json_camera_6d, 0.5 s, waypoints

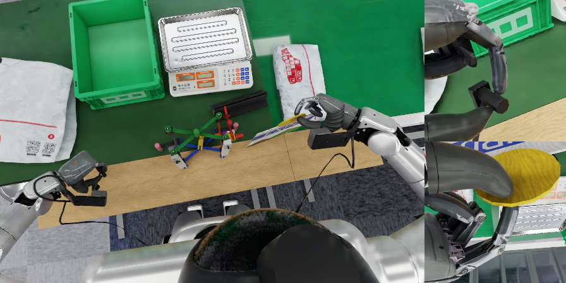R 227 -65 698, -67 27 69, -35 -94 3, 3, tips 60 147 90, 64 134 128, 26 100 80, 23 99 84, 8 124 87. L -370 111 887, 30 15 94, -50 87 2, 13, tips 37 -137 102, 22 -133 143, -11 -109 87, -17 -111 85, -26 -133 88. Camera 1008, 0 -22 -98
{"right": {"position": [0.227, -0.065, 0.698], "rotation": [-0.654, 0.221, -0.723, -0.347, -0.938, 0.027], "gripper": 0.003, "thumb": [0.060, 0.147, 0.090], "index": [0.064, 0.134, 0.128], "middle": [0.026, 0.100, 0.080], "ring": [0.023, 0.099, 0.084], "little": [0.008, 0.124, 0.087]}, "left": {"position": [-0.370, 0.111, 0.887], "rotation": [0.813, 0.474, -0.338, -0.498, 0.867, 0.018], "gripper": 0.013, "thumb": [0.037, -0.137, 0.102], "index": [0.022, -0.133, 0.143], "middle": [-0.011, -0.109, 0.087], "ring": [-0.017, -0.111, 0.085], "little": [-0.026, -0.133, 0.088]}}

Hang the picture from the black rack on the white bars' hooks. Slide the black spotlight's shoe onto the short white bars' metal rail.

{"right": {"position": [0.137, 0.029, 0.708], "rotation": [-0.631, 0.252, -0.733, -0.407, -0.913, 0.037], "gripper": 0.000, "thumb": [0.060, 0.147, 0.090], "index": [0.064, 0.134, 0.128], "middle": [0.026, 0.100, 0.080], "ring": [0.023, 0.099, 0.084], "little": [0.008, 0.124, 0.087]}, "left": {"position": [-0.290, 0.122, 0.844], "rotation": [0.732, -0.015, -0.681, -0.018, 0.999, -0.041], "gripper": 0.000, "thumb": [0.037, -0.137, 0.103], "index": [0.022, -0.133, 0.143], "middle": [-0.011, -0.109, 0.087], "ring": [-0.017, -0.111, 0.085], "little": [-0.026, -0.133, 0.088]}}
